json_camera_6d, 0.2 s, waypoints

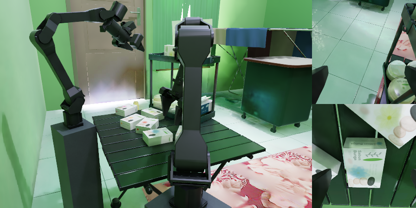R 52 48 777, -30 93 20, 40 31 -86, 86. L -95 -267 1065, 58 40 71, 69 22 -69, 85. Camera 373, 0 -95 -31
{"right": {"position": [0.052, 0.048, 0.777], "rotation": [0.867, 0.181, 0.465, 0.397, 0.313, -0.863], "gripper": 0.086}, "left": {"position": [-0.095, -0.267, 1.065], "rotation": [0.428, -0.891, 0.152, 0.693, 0.216, -0.687], "gripper": 0.085}}

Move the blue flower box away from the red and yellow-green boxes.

{"right": {"position": [0.050, 0.061, 0.785], "rotation": [0.864, 0.215, 0.455, 0.391, 0.285, -0.875], "gripper": 0.086}, "left": {"position": [-0.095, -0.267, 1.065], "rotation": [0.427, -0.892, 0.152, 0.694, 0.215, -0.687], "gripper": 0.085}}
